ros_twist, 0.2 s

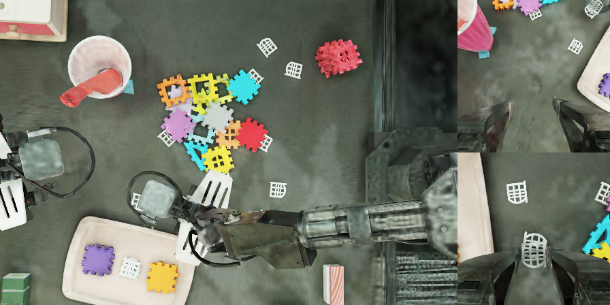R -52 -28 40, 10 28 -96, 93 -37 -1, 29. L 20 204 105, 11 -37 -92, -95 -30 1, 51. Camera 13 3 840, 4 -13 -99, 0 -99 13

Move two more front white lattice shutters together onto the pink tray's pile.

right_twist: {linear: {x: -0.045, y: 0.043, z: 0.012}, angular: {x: 0.00, y: 0.00, z: 0.03}}
right_gripper: {position: 0.024}
left_twist: {linear: {x: 0.000, y: 0.000, z: 0.000}, angular: {x: 0.00, y: 0.00, z: 0.00}}
left_gripper: {position: 0.051}
